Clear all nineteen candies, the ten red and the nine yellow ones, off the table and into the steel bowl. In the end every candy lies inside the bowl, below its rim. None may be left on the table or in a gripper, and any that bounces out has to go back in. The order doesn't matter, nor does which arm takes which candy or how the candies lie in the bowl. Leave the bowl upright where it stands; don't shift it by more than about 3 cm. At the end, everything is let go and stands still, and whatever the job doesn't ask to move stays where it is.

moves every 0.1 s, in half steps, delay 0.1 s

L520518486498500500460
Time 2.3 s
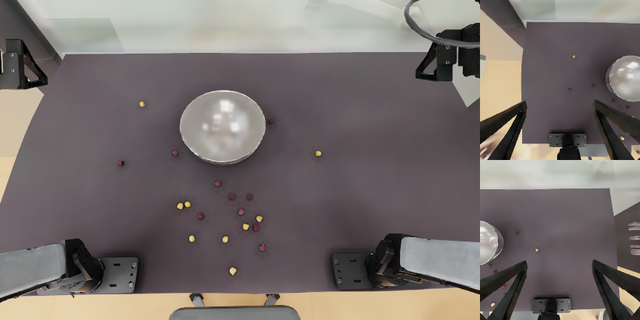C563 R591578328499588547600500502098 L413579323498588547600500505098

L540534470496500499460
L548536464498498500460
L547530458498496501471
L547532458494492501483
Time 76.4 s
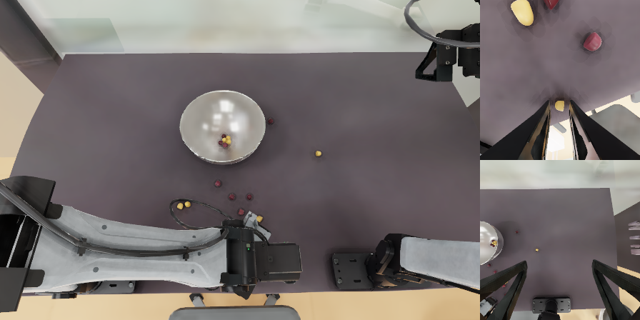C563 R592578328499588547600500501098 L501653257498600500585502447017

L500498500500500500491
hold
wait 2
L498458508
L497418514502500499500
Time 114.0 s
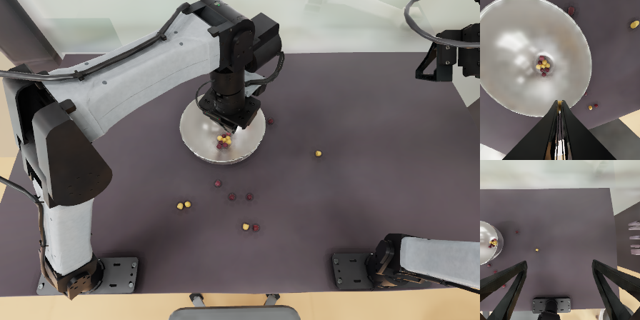C563 R592578328499588547600500501098 L500622329503600504586499448006

L471606518487506511500
L476586507487504511500
L484580500489504510500
L489578495490502508500
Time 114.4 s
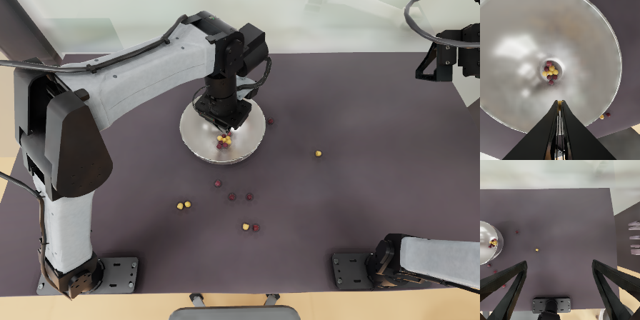C563 R592578328499588547600500501098 L497630332502600503585500447006

L488580491489502510500
L488576491488500509500
L488572491488500509500
L488570491490500508500
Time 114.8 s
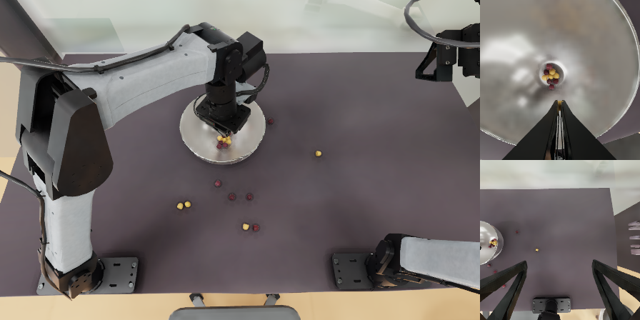C563 R592578328499588547600500501098 L497635333502600503585500447006

L488568489490500508500
L489566487488500509500
L488562489488500507500
L490560489490500508500
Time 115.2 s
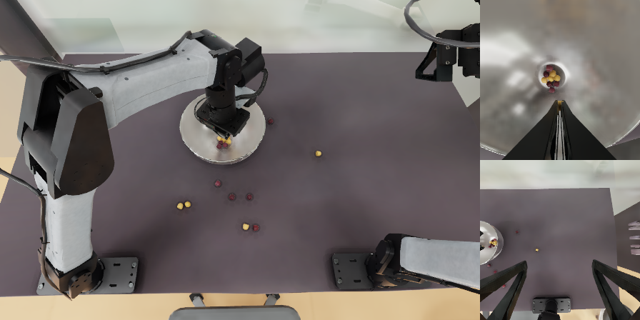C563 R592578328499588547600500501098 L496638333502600503585500447006

L489556487490500508500
L489552485488502507500
L491550486488502507500
L491548486490500508500
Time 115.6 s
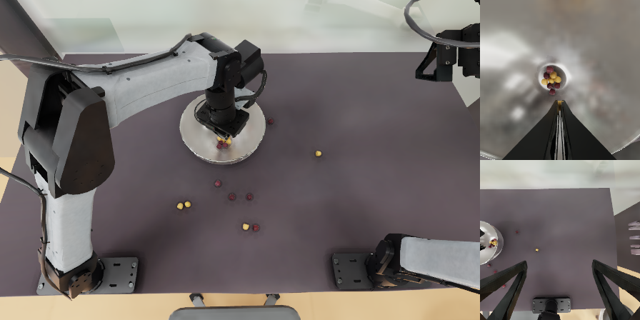C563 R592578328499588547600500501098 L496639334502600503585500447006

L491548486490500508500
L493540488490500508500
L496524493493500504500
L501508496
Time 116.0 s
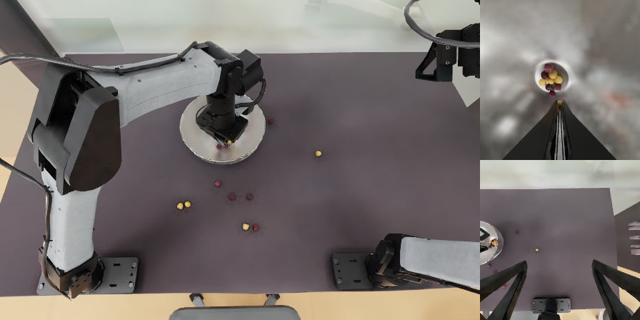C563 R592578328499588547600500501098 L495645332498600499584501446006

hold
hold
hold
L502496499500500498523
L502494500500500498523
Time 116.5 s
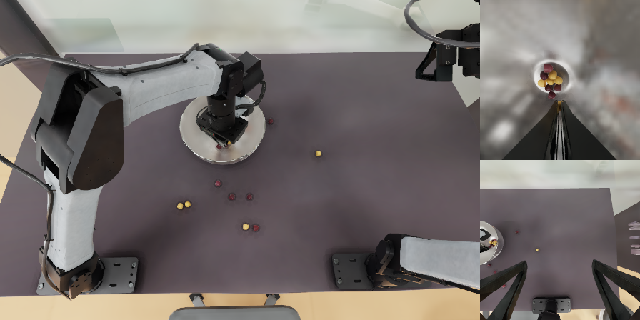C563 R592578328499588547600500501098 L495645332498600499584501446018

L500456498500504500511
L502420499500510500500
L521392490505520495500
L537386482511528490500
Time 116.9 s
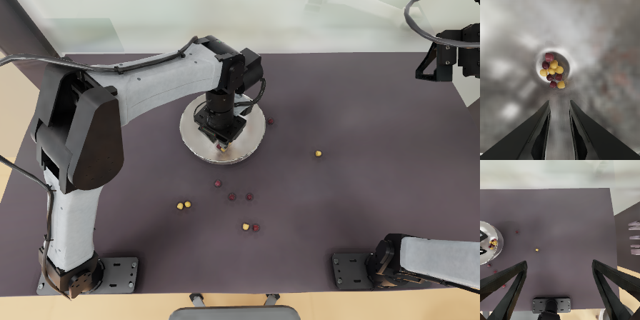C563 R592578328499588547600500501098 L493638330495600495583501444029

L546394451510534492500
L559392432511538488500
L559406425511536486500
L552422428511532486500
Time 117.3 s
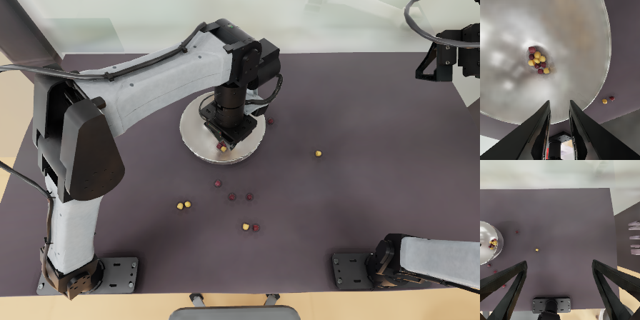C563 R592578328499588547600500501098 L500627320494600495571501430029

L541440438509526490500
L534468436506524491500
L530492433506524491500
L523504436506524493500
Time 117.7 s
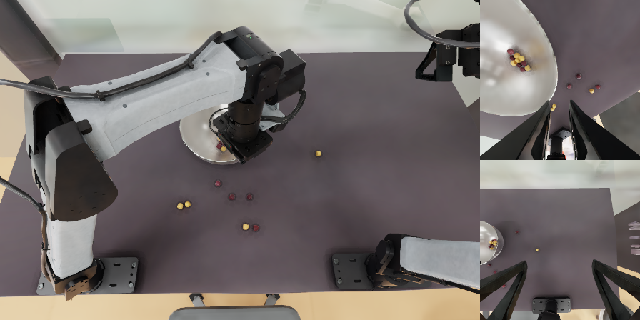C563 R592578328499588547600500501098 L506625309495600497561501421029

L520514433503524495500
L519522435503524495500
L519522439503524495500
L519522437504524493500
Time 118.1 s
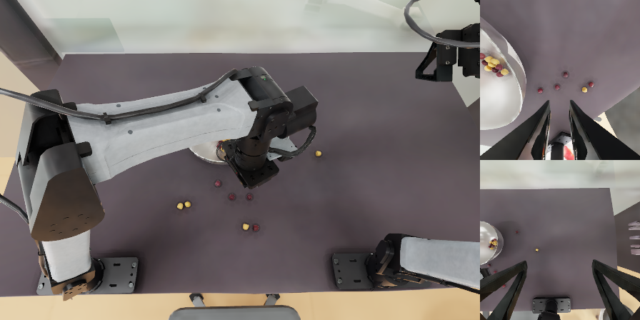C563 R592578328499588547600500501098 L509632299494600498551501414029

L519524435504526493500
L517520438504524493500
L519524439503524495500
L518524443503522495500
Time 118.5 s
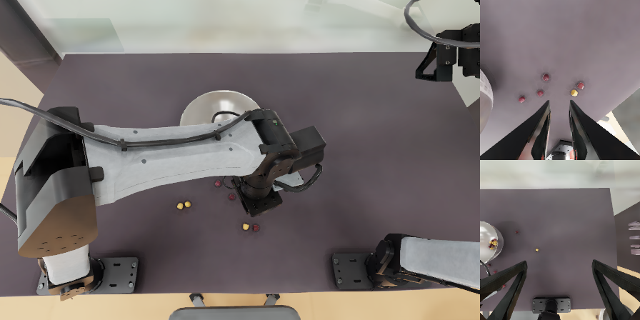C563 R592578328499588547600500501098 L512640289495600498540501408029

L517522444501520494500
L511510462501516494500
L507514477501510494500
L507518487501504494500
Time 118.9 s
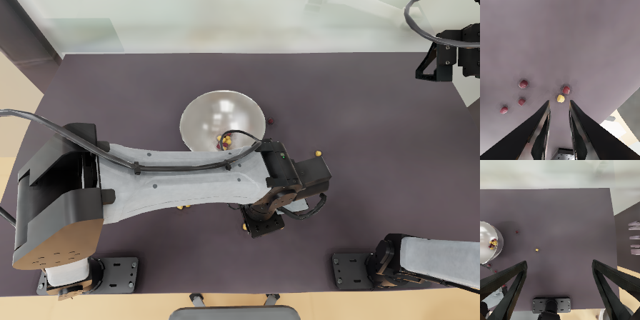C563 R592578328499588547600500501098 L514645283496600499532501405029

L505520487
L503520486
L503518486
L501518488
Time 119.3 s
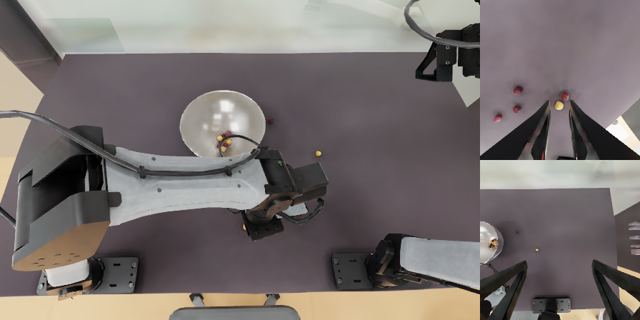C563 R592578328499588547600500501098 L514648282498600500532501405029

L503520488
L501522488
L501524488
L501518488
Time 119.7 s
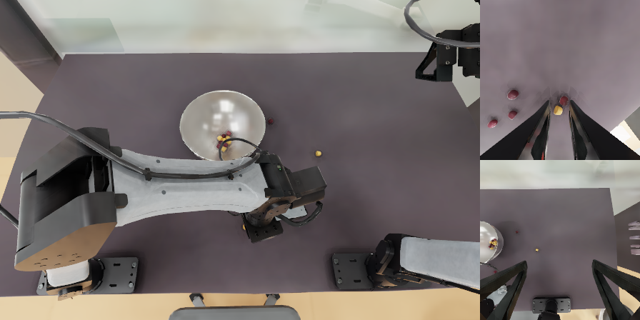C563 R592578328499588547600500501098 L514651282498600500531500405029

L500512490
L500508490
L502506490
L502506490
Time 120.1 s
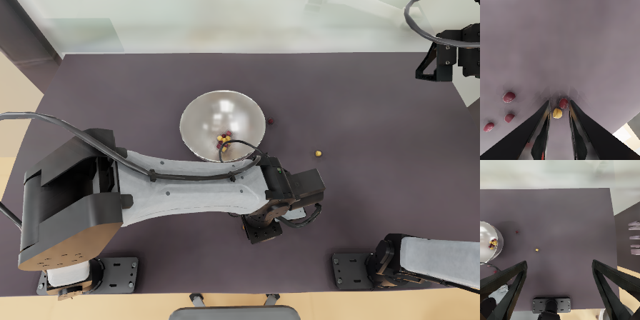C563 R592578328499588547600500501098 L514652281498600500531501405029

L502504490
L500504492
L499504496
hold
hold
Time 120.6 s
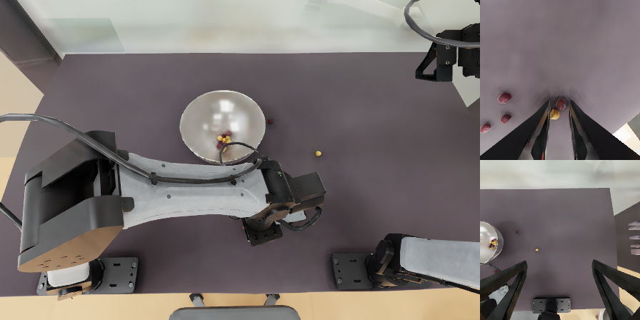C563 R592578328499588547600500501098 L514653280498600500531501405029

hold
hold
L500500500500502500478
L500500500500502500478
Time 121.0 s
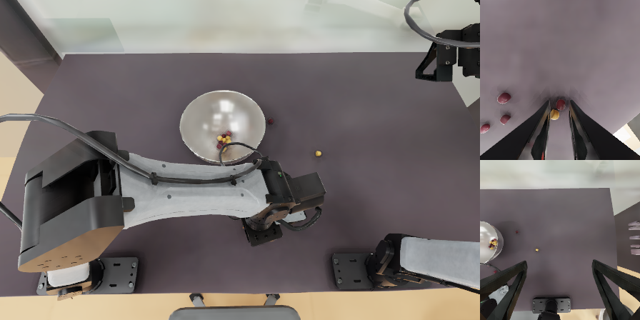C563 R592578328499588547600500501098 L514653280498600500531501405016

L500500500500502500491
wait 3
L500492500
L500484500
L500466500
L501450502
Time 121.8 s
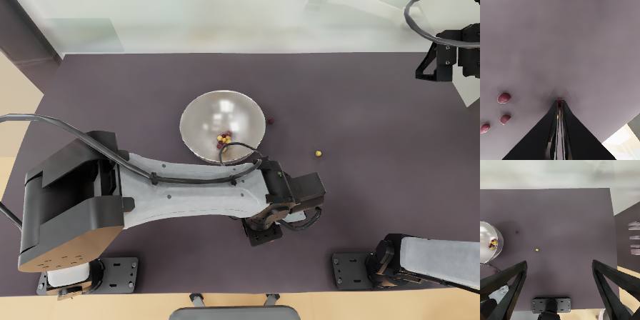C563 R592578328499588547600500501098 L513653280496600499531501405007

L507424514503500495500
L514400528505500489500
L513384542508500483500
L510378552511502480500
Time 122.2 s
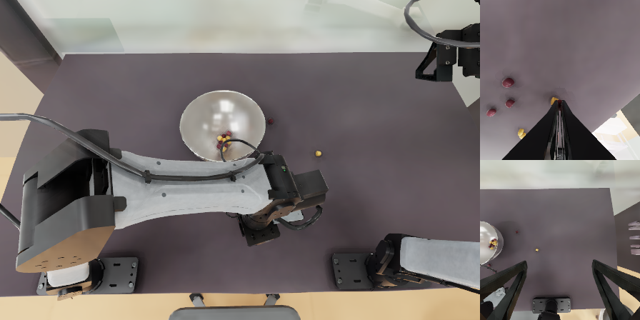C563 R592578328499588547600500501098 L511645280492600498530501405007

L505378559511500480500
L503382558512502482500
L506410545510502484500
L507436530509502486500
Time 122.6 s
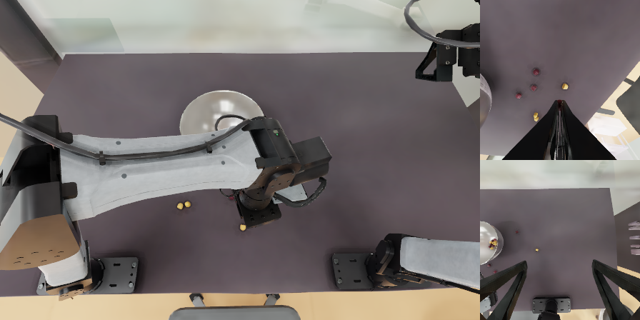C563 R592578328499588547600500501098 L511632286497600499531500405007

L503456521509502490500
L502460519509500490500
L504460519509500490500
L502460519508498492500
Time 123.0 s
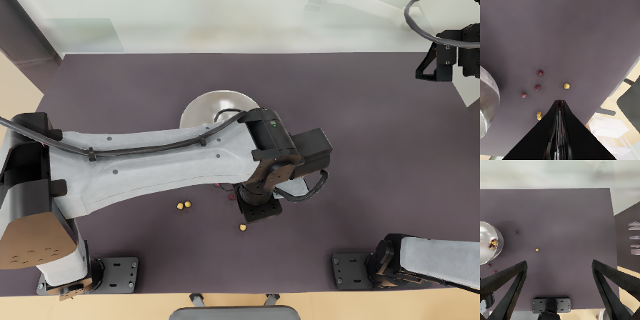C563 R592578328499588547600500501098 L511631287498600500530501405007

L502464517506498491500
L504476511506500493500
L501490506
hold
